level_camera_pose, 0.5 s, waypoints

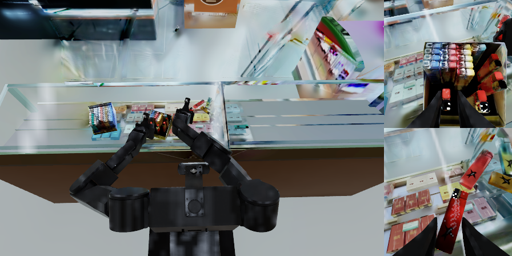R -12 1164 758, 19 71 68, 96 0 -27, 32. L -206 1106 645, 25 58 78, 95 0 -31, 21. Camera 1181, 1 87 49, 100 -1 0
R497791439519571568596500473032 L449776411525558578595500469021

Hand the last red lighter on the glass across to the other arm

R498792439519572567596500473015 L449764408527558577595499468022
